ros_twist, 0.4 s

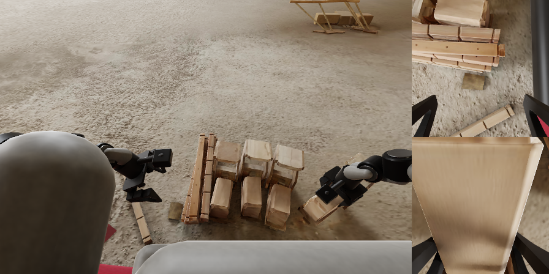R 397 -361 118, -2 1 -100, 87 49 -1, 60. L 370 189 238, 2 -53 -85, -100 -1 -2, 89. Base. Camera 65 60 740, 70 0 -71, 0 -100 0

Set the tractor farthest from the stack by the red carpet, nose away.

right_twist: {linear: {x: 0.008, y: -0.136, z: 0.030}, angular: {x: -0.01, y: 0.01, z: -1.30}}
right_gripper: {position: 0.038}
left_twist: {linear: {x: 0.000, y: 0.000, z: 0.000}, angular: {x: 0.00, y: 0.00, z: 0.00}}
left_gripper: {position: 0.089}
cmd_vel: {linear: {x: 0.000, y: 0.000}, angular: {z: 0.000}}
